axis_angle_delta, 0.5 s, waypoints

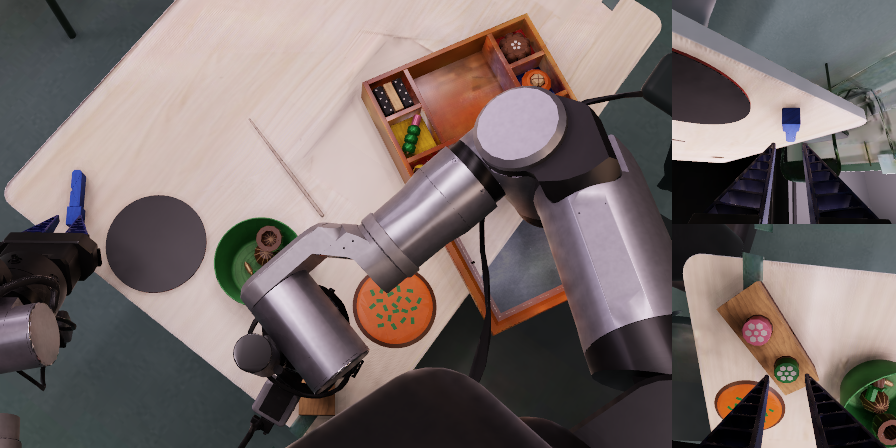R 264 -68 56, -1 0 -100, 89 46 -1, 37. L 576 125 49, 53 -34 -78, 54 84 1, 29. Camera 136 -16 1105, 23 -14 -96, -54 -84 0

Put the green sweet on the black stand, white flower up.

right position: 0.0 0.0 -0.9; rotation: -0.45 0.23 0.86 0.1; gripper: 0.0
left position: 0.0 0.0 0.0; gripper: 2.9
